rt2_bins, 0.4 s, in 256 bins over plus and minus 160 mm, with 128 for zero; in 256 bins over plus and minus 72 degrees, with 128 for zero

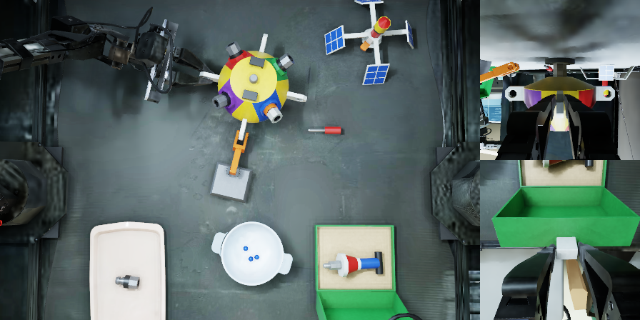R -270 -216 149, 28 0 -96, 2 -100 1, 22. L 226 78 63, -22 -93 -29, 97 -23 0, 8. Camera -2 2 907, 8 1 -100, 0 -100 -1

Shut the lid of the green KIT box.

0 129 128 130 128 129 128 171 128 128 128 128 128 128 255
